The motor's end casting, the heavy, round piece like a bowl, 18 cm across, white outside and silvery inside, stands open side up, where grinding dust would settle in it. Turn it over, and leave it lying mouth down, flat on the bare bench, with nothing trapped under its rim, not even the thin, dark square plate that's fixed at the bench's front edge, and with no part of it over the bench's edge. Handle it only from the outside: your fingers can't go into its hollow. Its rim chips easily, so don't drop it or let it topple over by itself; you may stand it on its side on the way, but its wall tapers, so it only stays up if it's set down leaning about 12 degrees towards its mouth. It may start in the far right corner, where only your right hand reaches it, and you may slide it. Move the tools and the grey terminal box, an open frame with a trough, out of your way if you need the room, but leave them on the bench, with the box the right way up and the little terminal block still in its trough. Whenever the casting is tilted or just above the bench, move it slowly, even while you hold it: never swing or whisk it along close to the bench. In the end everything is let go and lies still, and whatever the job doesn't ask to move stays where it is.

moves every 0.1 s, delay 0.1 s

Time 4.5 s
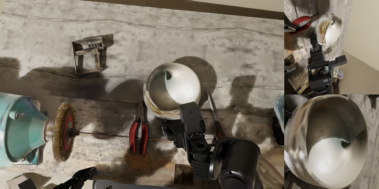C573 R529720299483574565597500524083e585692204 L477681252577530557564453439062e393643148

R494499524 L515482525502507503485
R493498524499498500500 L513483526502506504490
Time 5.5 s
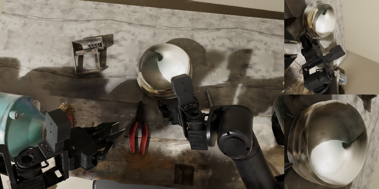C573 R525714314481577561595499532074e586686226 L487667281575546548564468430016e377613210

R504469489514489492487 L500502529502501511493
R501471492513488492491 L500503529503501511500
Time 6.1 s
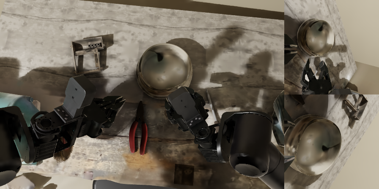C573 R525697312474564572581474553051e602675231 L487669299563560549568488428002e389595229

R496480519506485489486 L500509521501502511500
R498485521505486488490e513459530 L500510520501503511500
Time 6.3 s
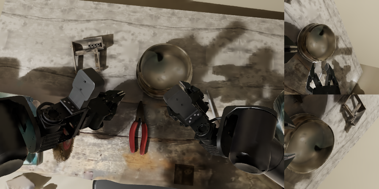C573 R524693314471563572574467558044e603671235 L487670302560563549568493427000e392593232

R501491524503487486486e510456530 L499510519501503510500
R502494525501486486490 L499511518501503510500
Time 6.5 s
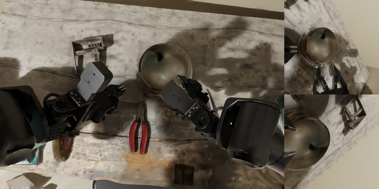C573 R523691318468564570565460565036e606663241 L487672306555568548567499426000e397590236

R504496526499487486486 L499511517501504510500
R507498526499488485490 L499512516500504510500
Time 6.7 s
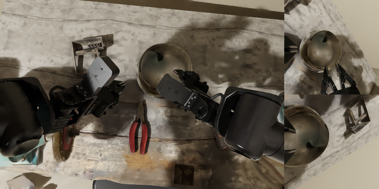C573 R523690324467568565550454573026e607652248 L486675311550572547564505424000e402587240

R508499526498488485485 L499512516500504511500
R510500525496488486490 L500512515500504510500
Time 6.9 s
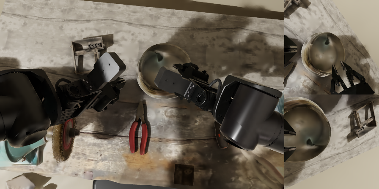C573 R524690328469573561538451578017e607645252 L486678314546576546561510422000e407586243

R512499526495487487490 L500513514499504510500
R513500526495487488495 L500514513499505510500
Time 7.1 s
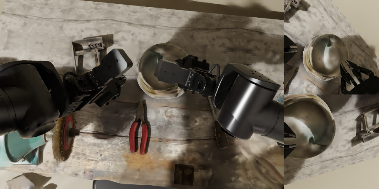C573 R526691333470578554525452584009e606637256 L486680317541580544558514420000e412585247

R517502525494487489492 L501513513499505510500
R518503523493486491500 L500514512498504510500
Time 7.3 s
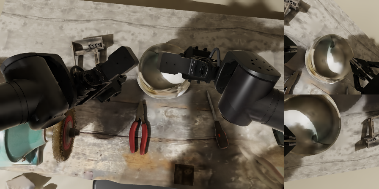C573 R528691338471583547513454588001e605631258 L486683319537583542554518418000e417584249

R521504523493485493500 L500515513498505510500
R523507522493485495500 L500516513498505509500
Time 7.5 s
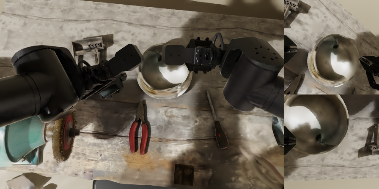C573 R531692342470587539500459591000e603627259 L486686322532586540550521416000e422584252

R523508519493486497500 L500516511498505508500
R521507515494489498500 L499514509498504507500
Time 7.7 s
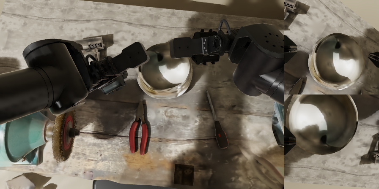C573 R535694346468590530487465593000e602626260 L486689324528588537545522413000e427585255

R517505512495491498500 L498512507498503506500
R513504509496493499500 L499510506498503505500
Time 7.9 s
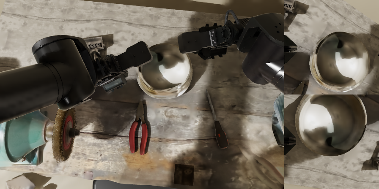C573 R538694348467591525481468593000e600626261 L486691326526590536542523412000e430586256

R511504506497495500500 L499508504499502504500e501511506
R509505503497495500500 L499506503499502503500e497512505
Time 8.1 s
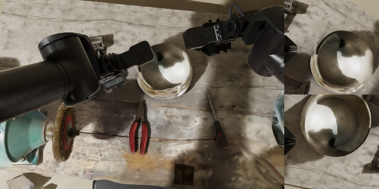C573 R542695350466592519475471592000e598626263 L485693327522591534538524411000e433587258

R507504503498496500500 L502505502
R506504503498497500500 L502504503500501501500
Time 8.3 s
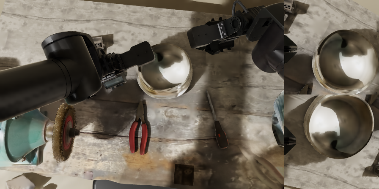C573 R543695351465592516471473592000e596627263 L485694328521592533537524410000e432589259

R505503502498496500500 L501504502499502502500
R505503502498496500500 L500504501
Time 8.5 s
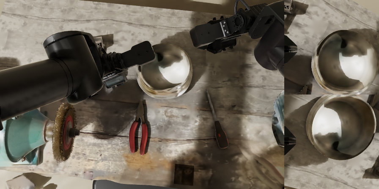C573 R545695351465592514469474591000e595628264 L486695328521592533536524410000e433590259

R505503502498497500500 L499505503500501502500e498509504
R503503502 L499504501e497509503
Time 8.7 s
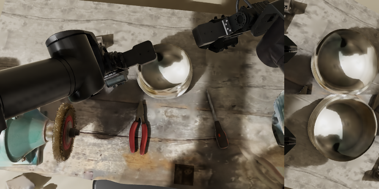C573 R546696352464593512466475591000e593628265 L485696329520593532534524409000e434591260

R500502501 L502501499
R499502499
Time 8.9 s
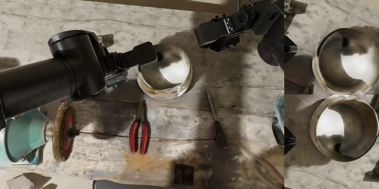C573 R547696352464593511466476591000e591629265 L485696329519593532534524409000e433592260

R499501499
R499501499
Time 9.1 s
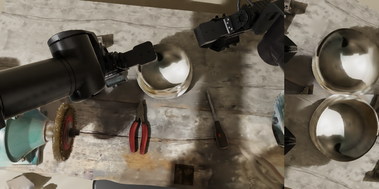C573 R546696352464593511466476591000e592629265 L485696329519593532534524409000e433593261

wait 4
R499512492496507499500 L503513508496507499500
R500524484492514498500 L505524515492513499500
R500530480491515498500 L503531518490514499500
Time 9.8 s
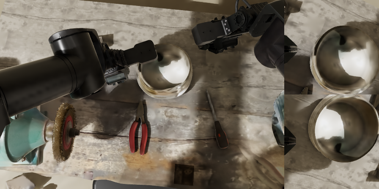C573 R546699350466593510473480594000e593629265 L487699331523594526527520406000e435595262

R500530480491515498500 L503532519490515499500e514545514
R500528481491514499500 L501531519492514499500e514550512
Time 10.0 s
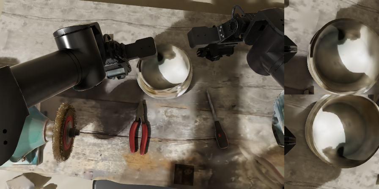C573 R546704347468594509481485597000e594630264 L488703333526595519518514403000e438600264

R500524483492512499500 L505527515493511497500
R501518488494510499500 L504519512495508498500
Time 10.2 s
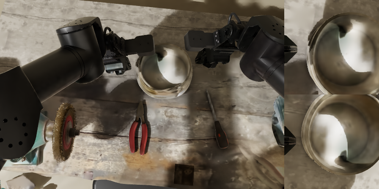C573 R546711343470595505493493599000e595632263 L488711338528596508505507400000e441612267

R497515494497505500500 L504516507498503500500
R494514499 L505515502
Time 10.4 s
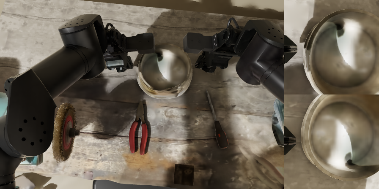C573 R546714341471596503499496600000e594634263 L489714340530595504500504400000e445619268

R496510500 L505511499e501515500
R496505500 L504506500e499512500
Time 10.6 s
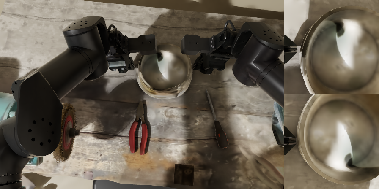C573 R545717340471596503499497600000e593635264 L490717340528596504500504400000e446622268

R494503500 L509503499
R493502500 L508501499
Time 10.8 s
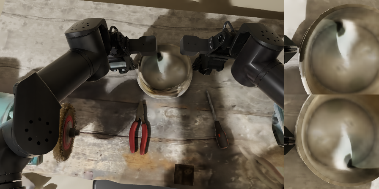C573 R544718340471596503499497600000e592635264 L491718340529596504500504400000e446624268

R495501500 L506500499
R496500500 L505499499
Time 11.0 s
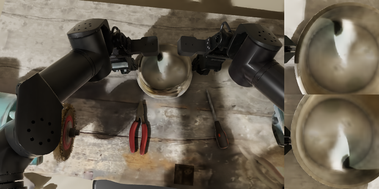C573 R543718340471596503499497600000e592636264 L492718340529596503500504400000e446624268

R496499500 L505499499
R495499499 L507499499e498506500
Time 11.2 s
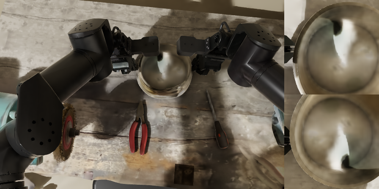C573 R543718340471596503500497600000e591636264 L492718340528596503500503400000e447625268

R493498499 L508498499e498507500
R492498499 L511498496499500497500
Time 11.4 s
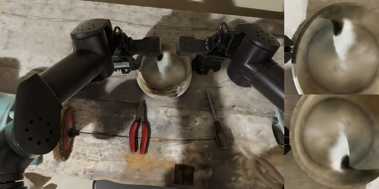C573 R542718340471596503500497600000e591636264 L492718341527596504500505400000e446625268

R491498499 L511498496
R491497499 L510498497
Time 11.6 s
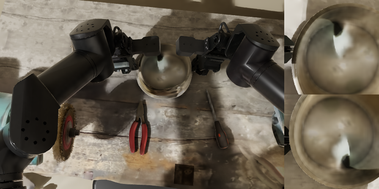C573 R542718340472596503501497600000e591636264 L492718340527596504501504400000e446626268

R491497499 L510498497
R491497499 L510498497
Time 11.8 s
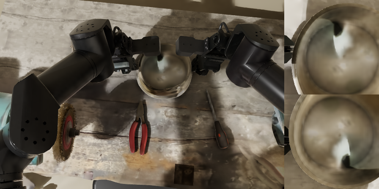C573 R542719340472596503501497600000e591636264 L492718340527596504501504400000e446626268

R491497499 L510498497
R491497499 L510498497
R491497499 L510498497
R491497499 L510498497
R491497499 L510498497
R491497499 L510498497
R491497499 L510498497
R491497499 L510498497
R491497499 L510498497
R491497499 L510498497
R489497499 L513498496
R486496499 L515497496
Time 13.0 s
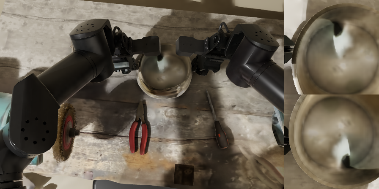C573 R542719340472596503501497600000e591636264 L492718340527596504501504400000e446626268

R485493502503498501500 L514494499502501498500
R485490505506497501500 L512491501505501498500
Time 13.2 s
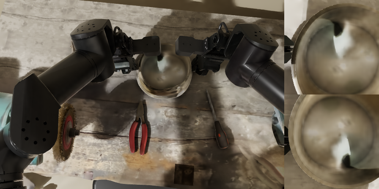C573 R542719340473596504502496600000e591636264 L492718341527596505502505400000e445626268

R482486510510495502500 L510487504509501498500
R481483515513495503500 L509483507512500497500e479490498
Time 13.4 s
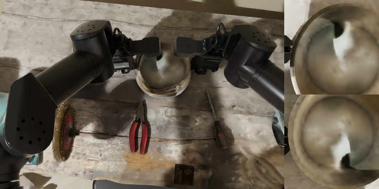C573 R541718342474596509500491600000e592635264 L491718342526596511503510401000e443624268

R480483516513494503500 L507483508512499497500e479493497
R480483517513494503500 L508484508511499497500
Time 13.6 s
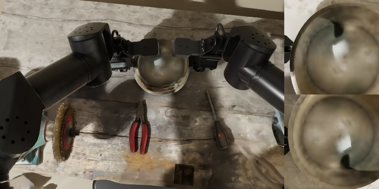C573 R540716345473595517498482598000e593635264 L489715344525595520505520402000e439622267

R480484517512495503500 L507485508510500498500
R479485517511495503500 L507484510510499498500
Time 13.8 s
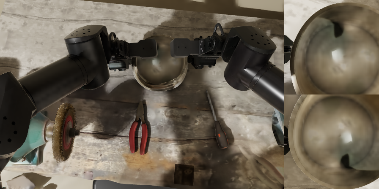C573 R538714349472593524496474596000e593635264 L488714347524593528507527404000e436621267

R478486517511494503500 L506485511510499498500
R478487517511494503500 L505486510510499498500
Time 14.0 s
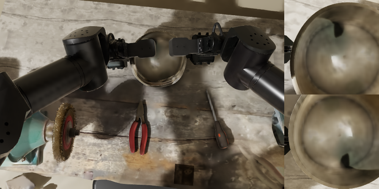C573 R537712353471591531493466594000e593635264 L486712349523591536509535407000e434620266

R478488516510494503500 L505486511511499499500
R478488516510494503500 L505486511510499499500
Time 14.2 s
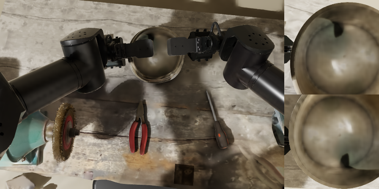C573 R535710356470588536491460591000e592635264 L485711351522588541511540409000e432620266

R478487517511494504500 L506486510510499499500e493503498
R478487517511494504500 L505486511511499499500e493504498
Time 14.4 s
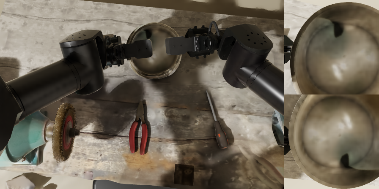C573 R532708361467584542489452587000e591636264 L483708355519584550512549414000e430620266

R479488516511494503500 L506488509511499499500
R477488515512494504500 L505488509511499500500
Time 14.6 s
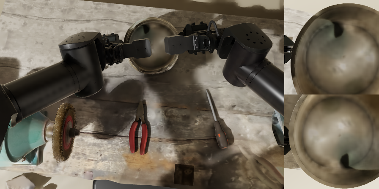C573 R531706365465580548487445582000e590636265 L481706357517580558514556418000e429621265

R477488514513494505500 L505487509512499500500
R478488513513494504500 L505487509514499501500
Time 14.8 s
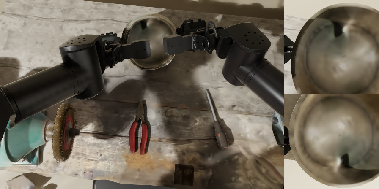C573 R529705369462575554485437576000e588637265 L479704360514575565515563424000e428621265

R480488509511494504500 L506488505512499501500
R481489506510495504500 L507489502509499500500
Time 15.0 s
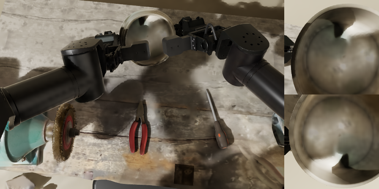C573 R527703372460569560484430570000e588638265 L477703362510569572515570431000e427622265

R485490499508496504500 L510488498508501499500
R488490492507496503500 L511489494507502500500
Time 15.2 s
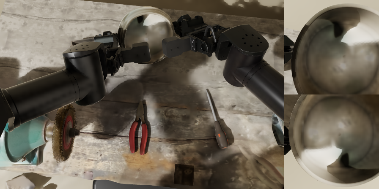C573 R526701374458564564484425565000e588639265 L477701362508564576516575436000e426622264

R491490488507497503500 L513490490507502500500
R493491487507498503500e518506490 L514490489507502500500
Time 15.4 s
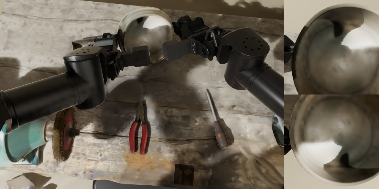C573 R525700373456561566484423561000e590639264 L476700361507561579515577438000e425622264

R494492485504498502500e516505491 L514491488504502499500
R493492485500498503500 L513492487501502498500
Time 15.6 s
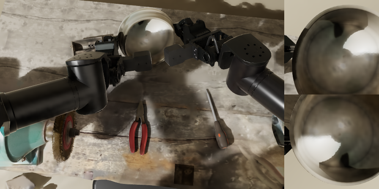C573 R526698370456557569485419557000e595640262 L477699359507557582514581443000e424622264

R493491486500498502500 L513490488501502498500
R494491486 L512488489
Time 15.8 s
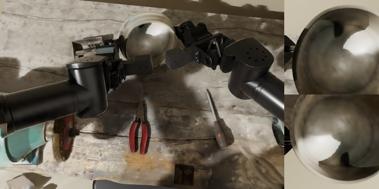C573 R527698368455557569486419557000e598640260 L478698356507557582514581443000e423622263

R494490485 L512489489
R495490486 L512488489
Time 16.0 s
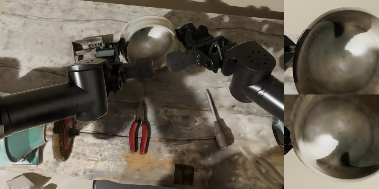C573 R527697365455557569486419557000e600640259 L478697353507557582514581443000e422621263

R495491486 L512489489
R495492486 L512491489
